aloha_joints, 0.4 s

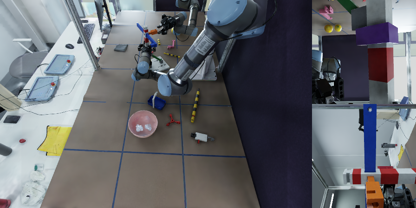R joints 13 -75 107 5 56 100, 391 -81 349, 67 74 0, 0 0 -100, 44. L joints -39 -138 -52 -223 -117 -209, 475 -4 286, -5 -100 0, 100 -5 -1, 57. Camera 360 1117 1016, 3 -58 -82, -100 -4 -2
[-0.681, -2.417, -0.912, -3.892, -2.049, -3.650, 0.65, 0.221, -1.303, 1.871, 0.091, 0.981, 1.743, 0.51]

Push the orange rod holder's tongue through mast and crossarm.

[-0.681, -2.417, -0.912, -3.892, -2.049, -3.650, 0.65, 0.063, -1.193, 1.870, 0.016, 0.557, 1.652, 0.51]
